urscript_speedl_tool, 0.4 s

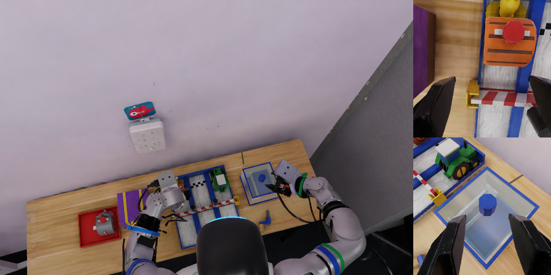R 189 1037 365, -67 64 38, 49 -1 87, 41. L -118 1079 311, -9 97 24, 94 0 34, 70. Camera 1159, -1 90 44, 100 1 0

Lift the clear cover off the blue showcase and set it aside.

speedl(in_tool([-0.001, 0.001, -0.001, 0.01, 0.01, 0.00]), a=5) # right
rq_move(122) # right
speedl(in_tool([-0.004, 0.027, 0.016, 0.00, -0.03, 0.01]), a=5) # left
rq_move(29) # left
